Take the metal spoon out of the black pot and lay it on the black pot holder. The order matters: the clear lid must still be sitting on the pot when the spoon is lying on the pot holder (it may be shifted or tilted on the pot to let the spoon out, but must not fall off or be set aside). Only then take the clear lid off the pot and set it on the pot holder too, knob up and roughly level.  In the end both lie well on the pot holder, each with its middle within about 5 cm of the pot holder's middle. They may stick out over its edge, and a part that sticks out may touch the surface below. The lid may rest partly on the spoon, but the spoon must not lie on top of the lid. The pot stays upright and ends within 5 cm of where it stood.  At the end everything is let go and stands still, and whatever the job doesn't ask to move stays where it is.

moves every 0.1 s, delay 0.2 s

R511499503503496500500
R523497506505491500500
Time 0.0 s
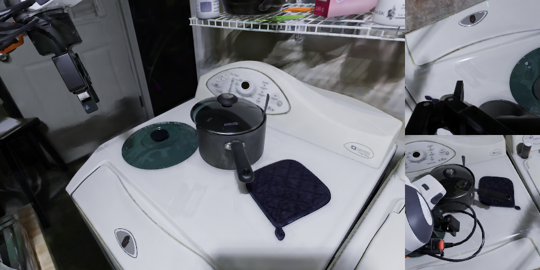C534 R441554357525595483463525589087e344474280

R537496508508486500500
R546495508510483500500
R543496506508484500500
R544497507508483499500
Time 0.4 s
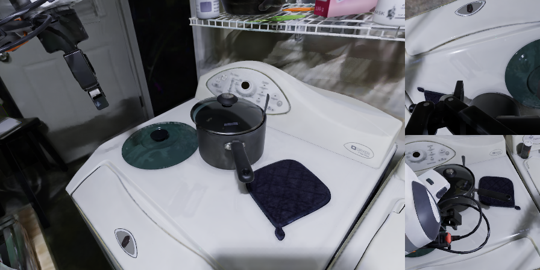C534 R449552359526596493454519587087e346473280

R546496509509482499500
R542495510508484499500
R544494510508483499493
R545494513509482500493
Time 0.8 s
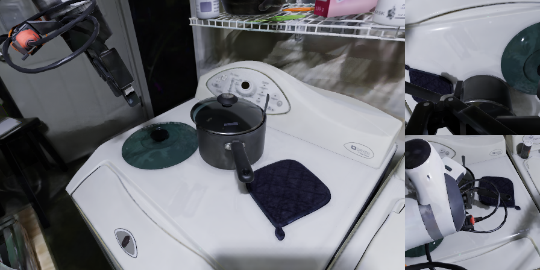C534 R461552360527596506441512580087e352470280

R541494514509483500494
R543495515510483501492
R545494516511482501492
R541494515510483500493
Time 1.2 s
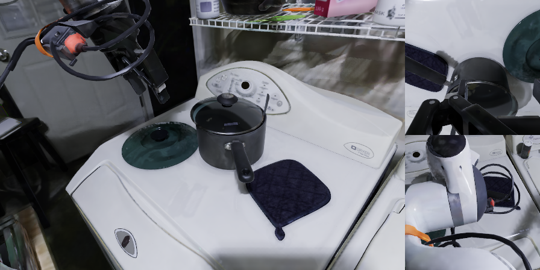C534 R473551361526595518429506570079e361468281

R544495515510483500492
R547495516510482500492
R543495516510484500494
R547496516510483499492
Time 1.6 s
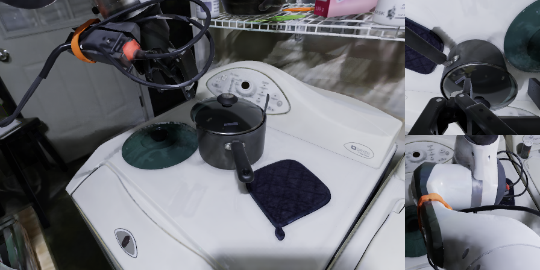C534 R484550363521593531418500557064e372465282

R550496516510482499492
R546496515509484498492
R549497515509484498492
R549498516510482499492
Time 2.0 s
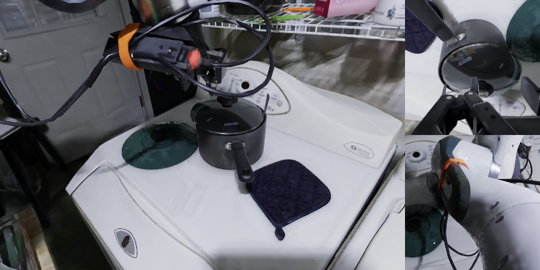C534 R496550366515589544410495543056e383464286

R544498515509483500494
R548498515508482499492
R550499517508482498492
R546499518507483498492
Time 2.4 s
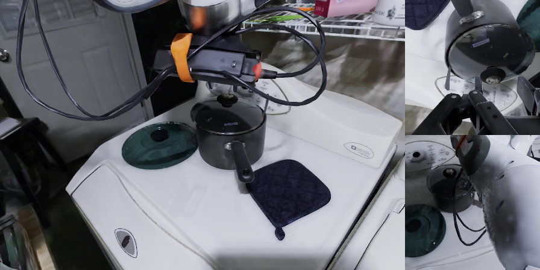C534 R508550368508583555404491528048e395464296

R547503519507483498500
R544505519506484498500
R542506517505486498500
R534505511504489498500
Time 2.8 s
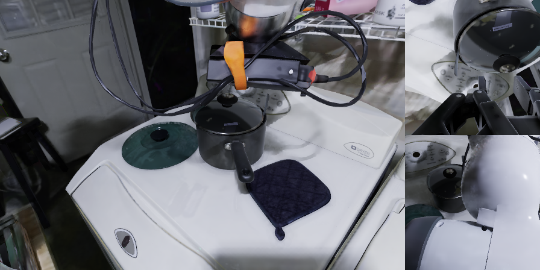C534 R518551373499578563401490512039e405466311

R528504510503491498500
R523502511503493499500
R519500511503494499500
R517499510503495499500
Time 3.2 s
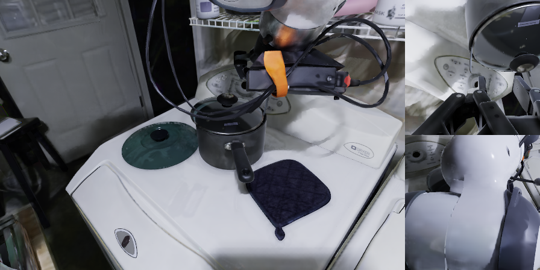C534 R526554375495576564400490503039e415472322

R515498509503495499500
R512497507503496500500
R511497507503497500500
R510498507503498500500
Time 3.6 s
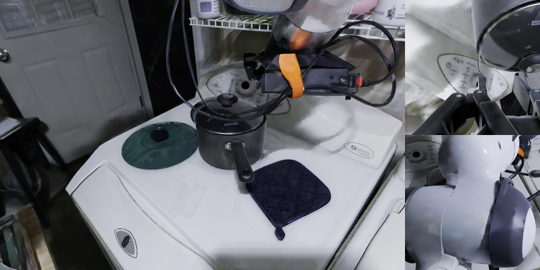C534 R530555377493576565400491499039e419475326

R510498508503498499500
R508497507503498499500
R506496505503498499500
R504494504503498500500
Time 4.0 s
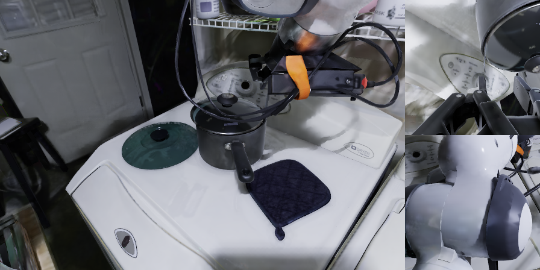C534 R532556378492576565400491499039e421477327

R503493503503499500500
R503493503503499500500
R503493503503499500500
R502495502
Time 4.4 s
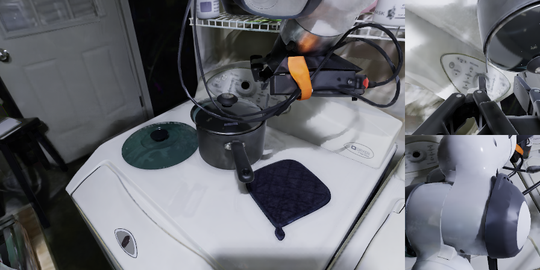C534 R532556378492575565400491499039e422477327

R502497501
hold
hold
hold
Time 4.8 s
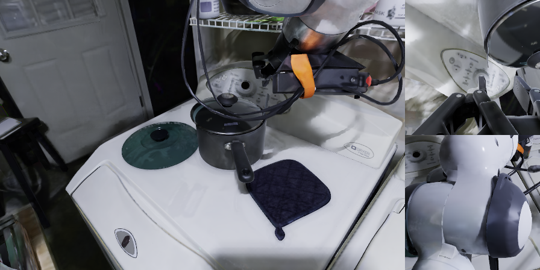C534 R533555379492574567400491498039e422478327

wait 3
R500511504
R501523508
R501533513
R502539516
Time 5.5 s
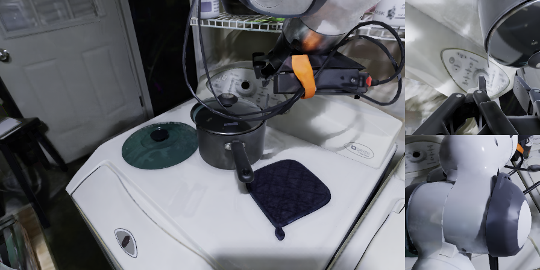C534 R533556380491574567401490497039e423479328

R503536516
R502530515
R502522512
R502515509
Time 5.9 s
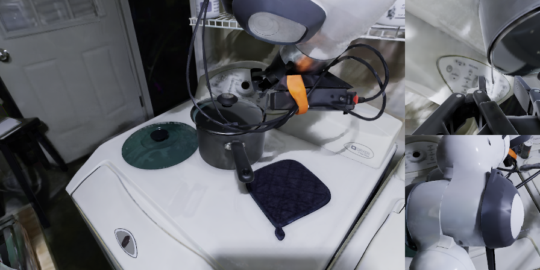C534 R533566385489574567401489496039e426482331

R502511506500502498500
R502509505500502498500
R502507503499502498500
R502506502499502497500
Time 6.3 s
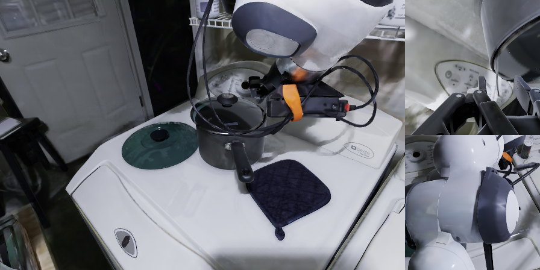C534 R532570388489573567401489496039e427483333

R502505501499502497460
R502504500499502498460
R501503500500502498463
R501503499500502498473
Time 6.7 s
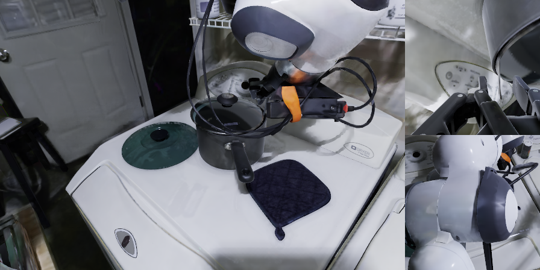C534 R533571389489574567401489496027e427484333

R501503499500502498484
R501503499499502498494
R501503499
R501503499
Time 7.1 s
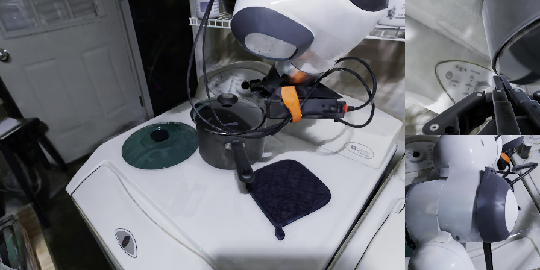C534 R533571389489573567401490496004e427484333

R501503499
R501503499
R501503499
R501503499
R501503499
R501493498
R502483498
R503470499
R502458499
R503451498
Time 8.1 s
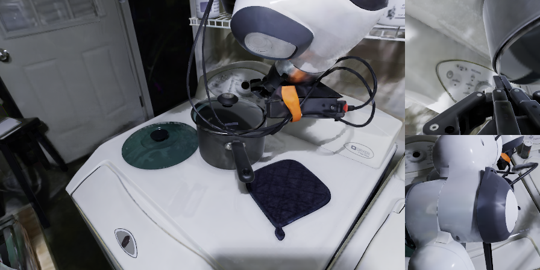C534 R533569389491573568401491496004e426483333

R502450497
R501452496
R499455495498500502496
R499456494497499503496
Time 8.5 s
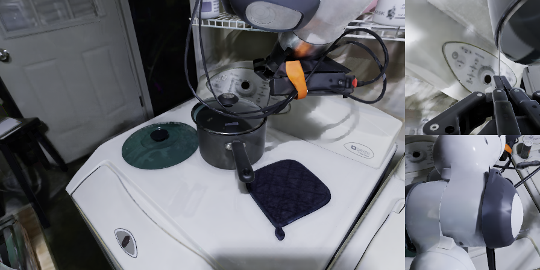C534 R536556390494573568400494498004e425480330

R499455494497499503497
R499454494497500503497
R497454495497500503497
R494467495497500503497
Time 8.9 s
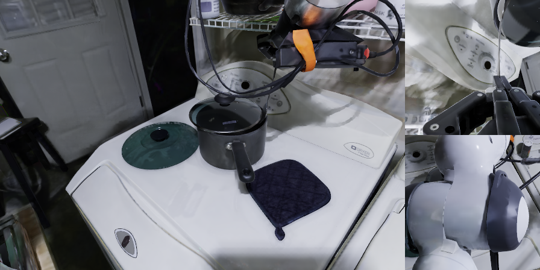C534 R537545390494573568400494497003e424479328

R492480496497499503497
R492491495497499503497
R492497495497500504497
R493498495497500504497
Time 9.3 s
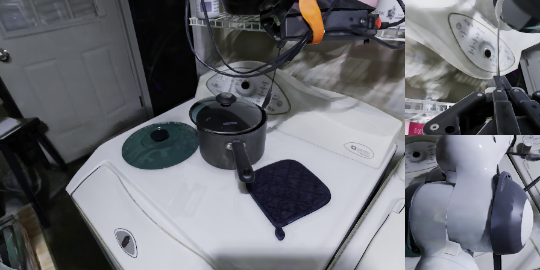C534 R537537390494572569400494497003e424478327

R493498495497500503497
R495497496497500502497
R496496497
R497496499
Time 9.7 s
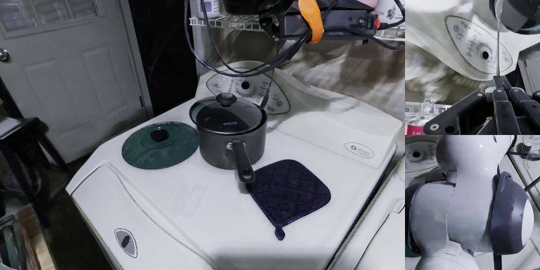C534 R536537389492574567400492497003e424478327

R499497500
R500499500
hold
hold
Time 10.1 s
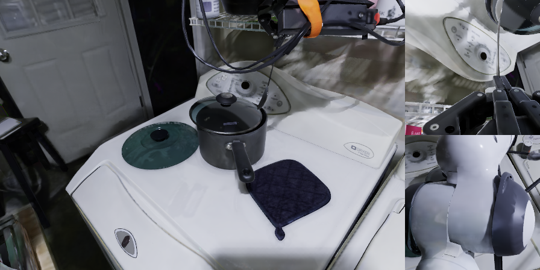C534 R536536389492574567400491498003e423478326

hold
R502498494500503504497
R503495488499507507497
R507491480498513511497
R511488474497517514497
R513488470496519516497
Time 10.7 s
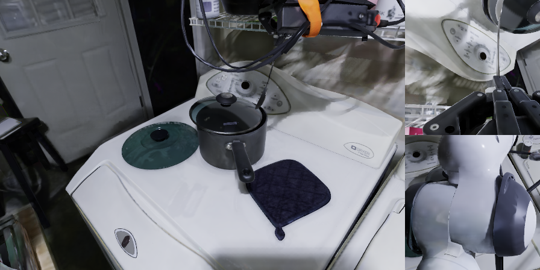C534 R536535386491574567401485503003e424478325

R514489467496520517497
R516493467495520517497
R518498467495520517497
R519503468495520518497
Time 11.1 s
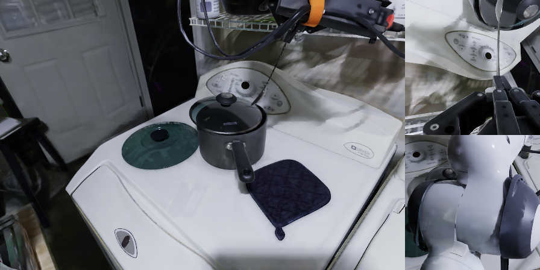C534 R539531376492574567408469523003e426478322

R520507469494520518497
R521511470494521518497
R521512471495521518497
R520515473495521518497
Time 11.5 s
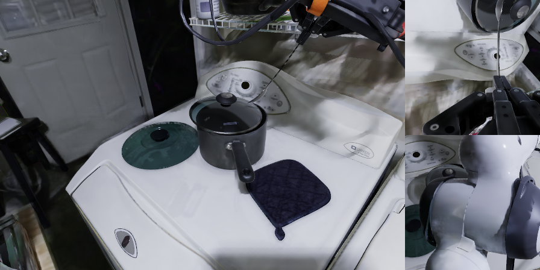C534 R542531366492575565422454543003e429480320

R519516473496520518497
R519518475496520517497
R518520476496521517497
R517522478497521517497
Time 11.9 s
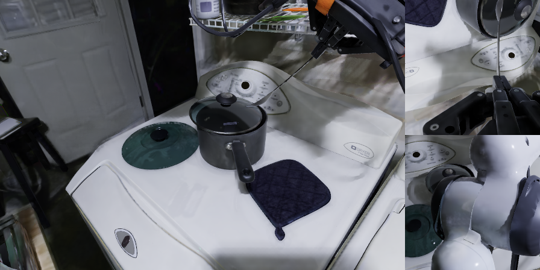C534 R546535355491577563443444560003e433483318

R516524480497521518497
R514526482497521518497
R514528482497521517497
R512530484497521517497
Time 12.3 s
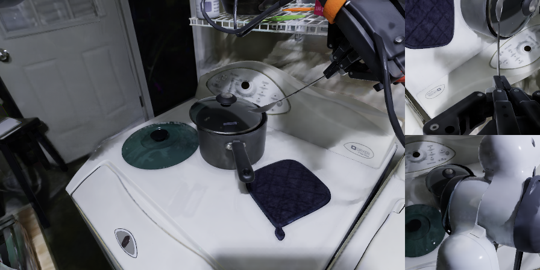C534 R549541347490578562468439572003e437486317

R511531486498521517497
R509532488498521518497
R507533488498522518497
R505534489498522518497
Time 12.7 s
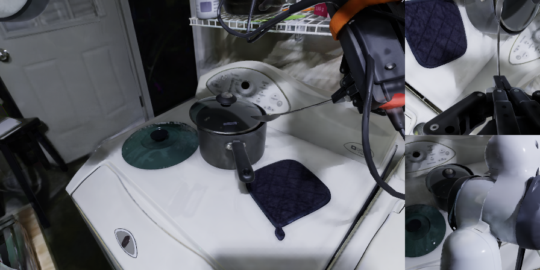C534 R550550341489579561495438579003e440489316

R504534490498522517497
R503535492498522517497
R503536493498523517497
R503537494498523517497
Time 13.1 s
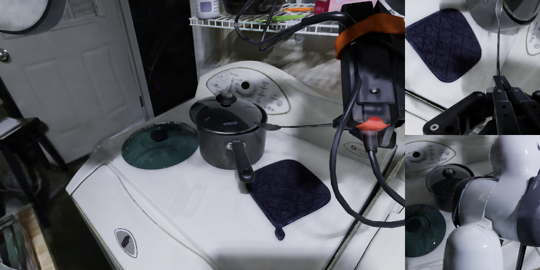C534 R550560337486579560522443579003e443492316

R503538494497524516497
R504539494497524516497
R503539495497524515497
R503539496497524515497
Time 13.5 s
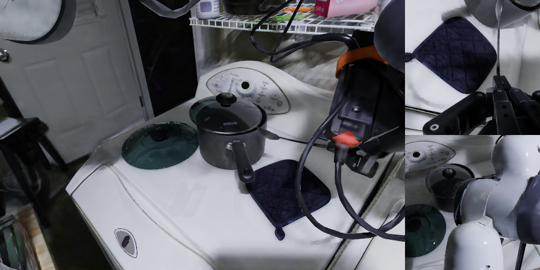C534 R549570334484578560548453574003e445495317

R502539497497524515497
R501539498497524516497
R501539499497524516497
R500539500497521513497
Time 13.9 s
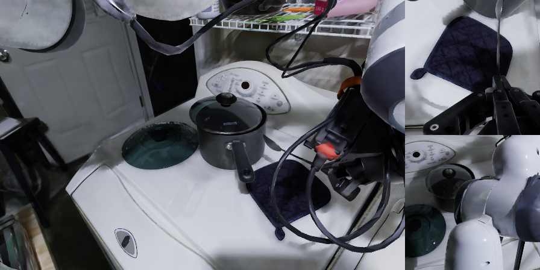C534 R547581332482577561570467563003e447497317

R501538501498518510497
R502528502499513506497
R502525503499510503497
R503521503500507500497
